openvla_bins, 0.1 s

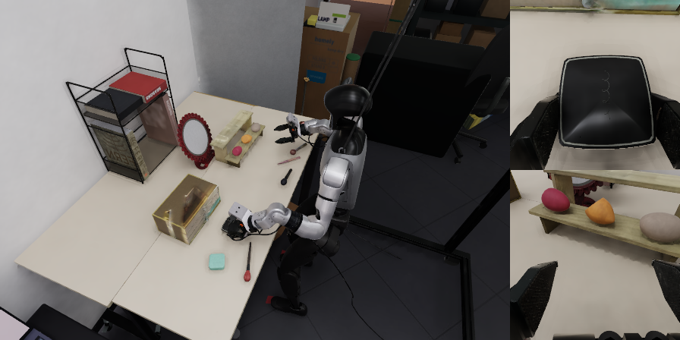R 101 -160 1399, -95 21 22, 0 -73 69, 82. L -78 211 1131, -66 25 71, 42 -66 62, 69. Camera 974, 0 -70 -71

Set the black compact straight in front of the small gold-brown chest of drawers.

128 128 128 128 128 128 255 128 129 129 128 128 127 155
